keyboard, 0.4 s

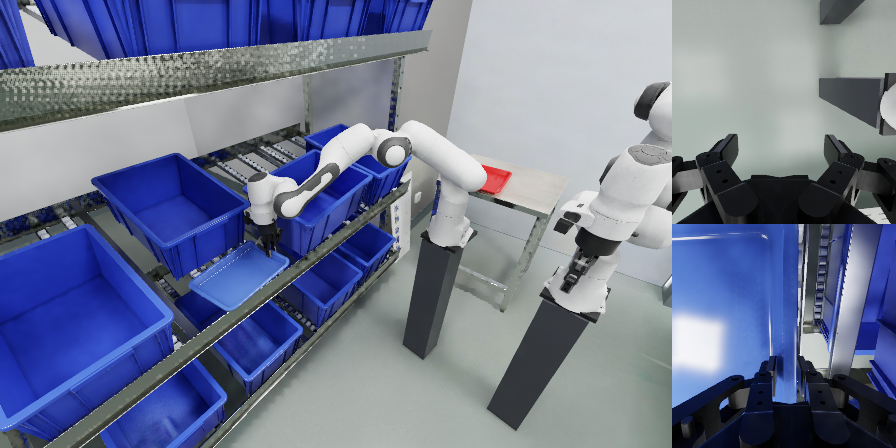R -262 801 998, 2 100 0, 62 -2 79, 19. L 574 547 567, -2 100 2, 75 0 66, 80. Camera 850, 0 56 83, 100 0 0

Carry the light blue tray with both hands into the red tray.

R> d19 r54 s41 k5 e10 j6 x19 L> a74 r12 w23 k2 e10 j7 x8
